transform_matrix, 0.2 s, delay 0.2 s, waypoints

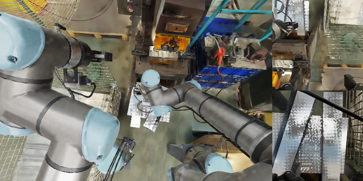R 355 90 143, 6 5 -100, 5 100 6, 88. L 370 285 529, 50 -2 -86, 2 100 -2, 87. Camera 109 100 931, 33 6 -94, 8 -100 -4
right matrix: -0.997 0.047 0.064 0.355 0.050 0.997 0.052 0.090 -0.062 0.055 -0.997 0.143; gripper: 0.088
left matrix: -0.864 0.020 0.504 0.370 0.009 1.000 -0.024 0.285 -0.504 -0.016 -0.863 0.529; gripper: 0.087

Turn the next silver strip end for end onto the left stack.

right matrix: -0.994 0.046 0.100 0.354 0.050 0.998 0.038 -0.003 -0.098 0.043 -0.994 0.270
